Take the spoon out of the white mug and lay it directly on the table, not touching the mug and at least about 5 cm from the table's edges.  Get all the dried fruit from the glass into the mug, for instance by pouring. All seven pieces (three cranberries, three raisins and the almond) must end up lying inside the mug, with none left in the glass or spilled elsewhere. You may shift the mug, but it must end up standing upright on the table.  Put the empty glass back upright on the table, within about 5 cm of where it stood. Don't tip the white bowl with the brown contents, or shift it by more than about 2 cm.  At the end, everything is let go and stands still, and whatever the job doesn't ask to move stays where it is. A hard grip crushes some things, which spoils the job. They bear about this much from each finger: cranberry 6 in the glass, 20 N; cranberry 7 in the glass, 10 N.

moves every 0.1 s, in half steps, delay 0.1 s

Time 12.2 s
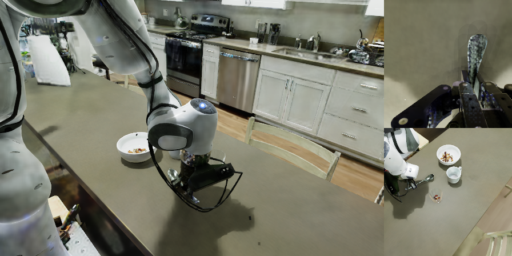C529 R498652400492599513414500449014e436500359

R501500502500500500511
hold
hold
hold
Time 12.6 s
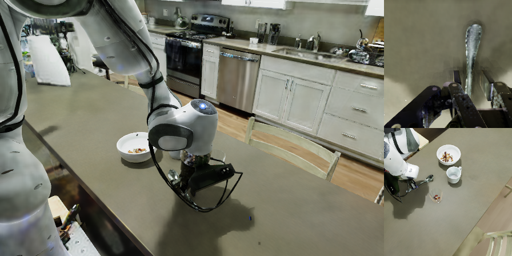C529 R498652400492599513414500449030e435499358

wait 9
R498472501
R499444503497500499500
R503394520487500494500
R505350537480502490500
R510334569465504480540
R515334590452504473540
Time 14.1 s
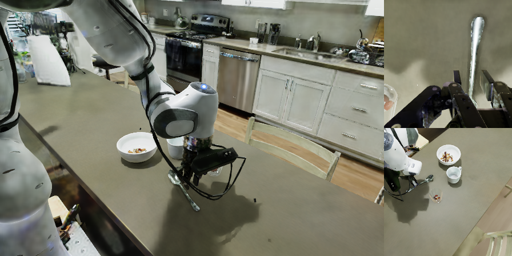C529 R501640404496600506415500447032e431497354

R521368605440506464540
R530404614433508460540
R542444617430508459536
R554474621428508458528
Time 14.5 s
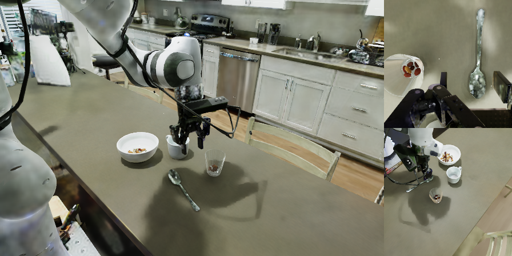C529 R502618419512597480415500447064e425496354

R565502623427508456519
R571518628424508455510
R571542621429508455500
R569558616433508456500
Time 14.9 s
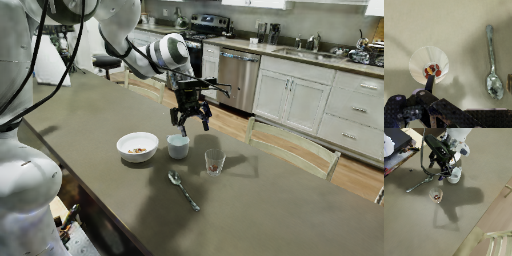C529 R506615435529581449415498448088e432506376

R561568587451506464500
R553568560465506472500
R542540534479506478500
R534506518488506483500
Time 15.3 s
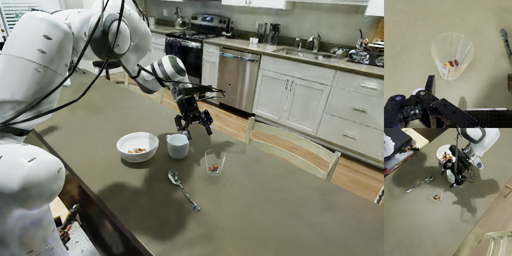C529 R511627446537563432414496449088e437527398

R524482513493504486500
R516472509495502487500
R511474507496500489500
R510480503496500489500
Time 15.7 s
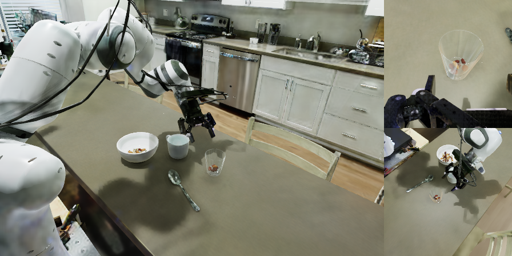C529 R514629447538560430413497451088e438533402

R507486502497500491500
R503494501497500492500
hold
hold
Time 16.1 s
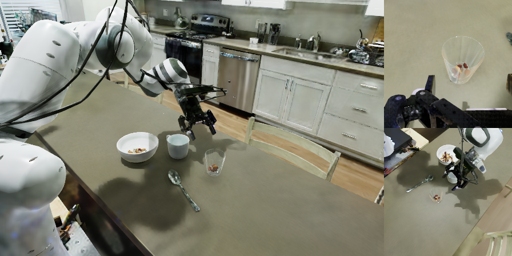C529 R515626448540558429413499451088e437533402

hold
hold
hold
hold
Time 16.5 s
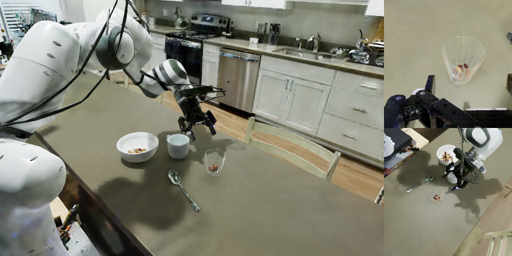C529 R515627448541557428413500451088e437533403

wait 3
R507518485
R515536469
R529560443
R543580423
R546580416
R543574417
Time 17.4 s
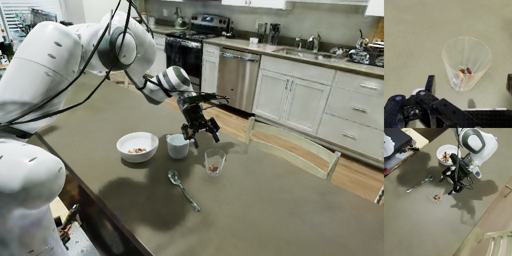C529 R519634441540556427413500451088e439534402

R530556434
R519542451
R506526470
R499514485
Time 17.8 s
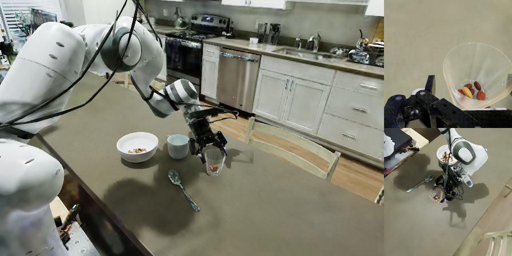C529 R525642431540555427412499452088e443534400

R497506492
R496504495
R496504495
R496504495
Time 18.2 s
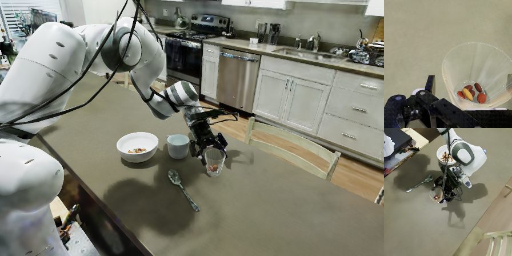C529 R525643431540555427412499452088e443534400

R495500493
R497498492
R498496494503500501460
R499496496501500502460
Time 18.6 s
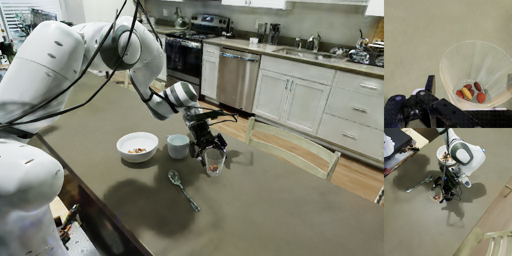C529 R525643430541557428413500451086e443533400

R499500498501500502460
R498502501501500502460
R499502503500500500460
R499502503500500500460
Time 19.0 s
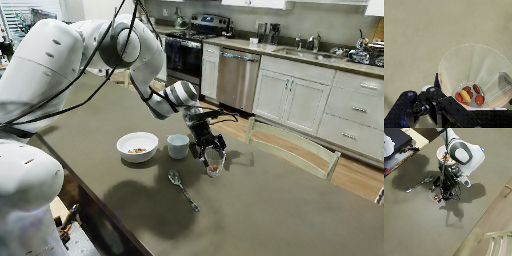C529 R525643430540557429413500451072e442532399

R499502503500500500460
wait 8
R497480503
R495458504501500502490
R479418518510498509490
R463380528516494515490
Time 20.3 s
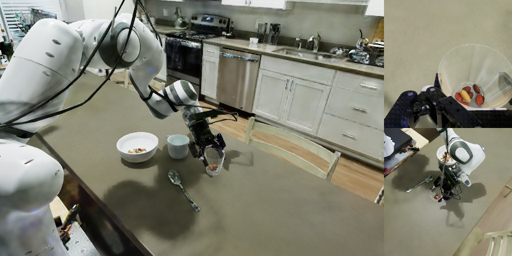C529 R524643430541558429413500450072e442531399

R432362548530488530490
R403360560540484541490
R383384570548480546490
R376410574554476549490
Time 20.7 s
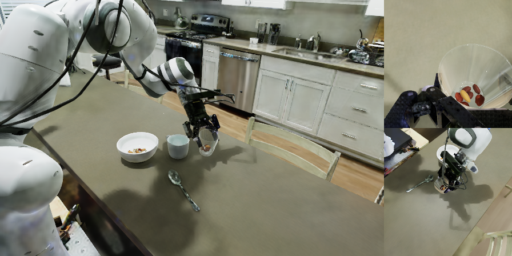C529 R516625441536573442416499446072e438519390

R376446574554474551490
R378470573554474551490
R383496576554474551490
R384512580555472548490
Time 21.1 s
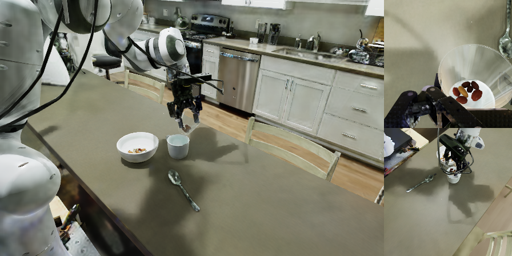C529 R497616456521593469423496437072e433507378

R395534576552474545490
R403550568548476540490
R428554549539482531490
R451554535529486522490
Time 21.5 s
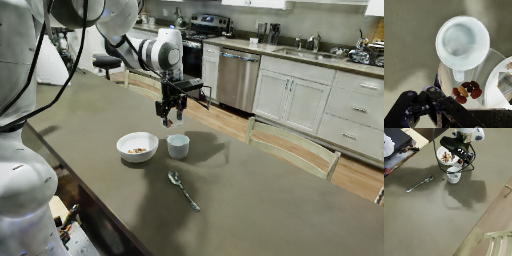C529 R480622469501600496431498428072e432505374

R477534519517490513490
R494518513511492507490
R501506510508494506490
R506500511506494504490
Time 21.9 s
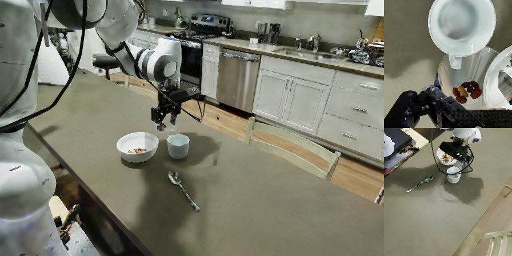C529 R475628471495600503433499426072e433505374

R505498509506496504490
R505498509505496502490
R505500509
R504500505
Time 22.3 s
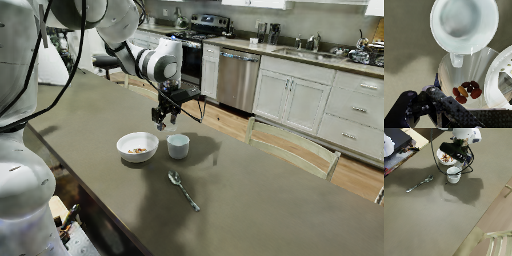C529 R475627471494600505434500425072e433505374

R503502503
R504502501
R504502501
hold
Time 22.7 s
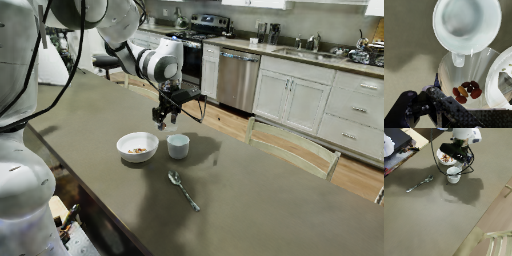C529 R476627472493600506435500424072e433505374

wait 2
R497498503
R499498503
R499498503
hold
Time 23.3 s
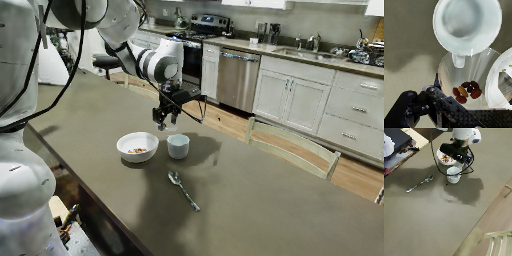C529 R476628472493600506435500424072e433505374

hold
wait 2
R500500500505500507490
R499502498512500515490
R503502497522500526490
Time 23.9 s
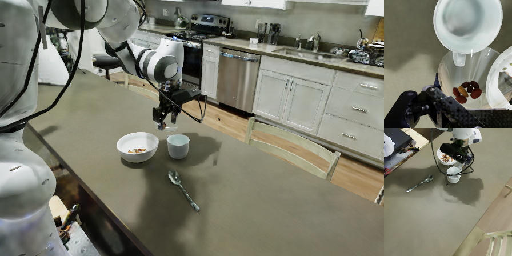C529 R475627472492599507434500424072e434505374

R509502490529498532490
R512502485534498537490
R509500484536498540490
R505498483536498540490
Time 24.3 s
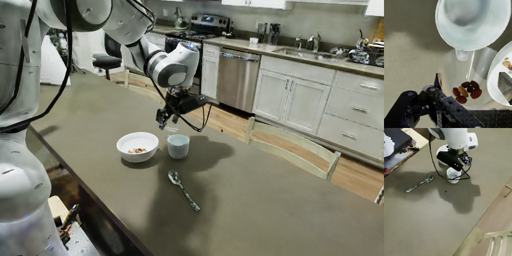C529 R477627473475594521434500425072e437505372

R498494484536496542490
R495490485537496544490
R495486485537496544490
R498482488539496543490
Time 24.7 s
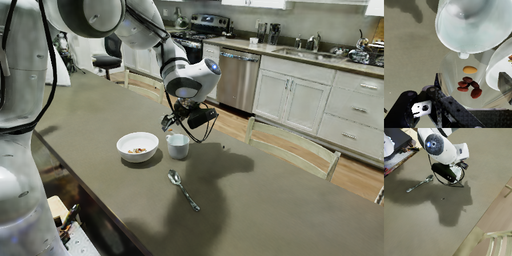C529 R479627471457582538433500425072e444507369

R501480491540496545490
R502480495539496543490
R502482495539496543490
R501484497532496535490
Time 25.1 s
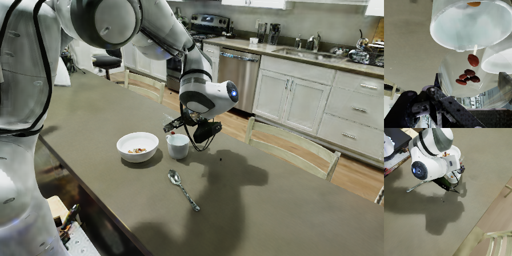C529 R480625468442563552433500425072e452510367

R500484500525496529490
R495484504517496519490
R490482508511496513490
R487482507507496508490
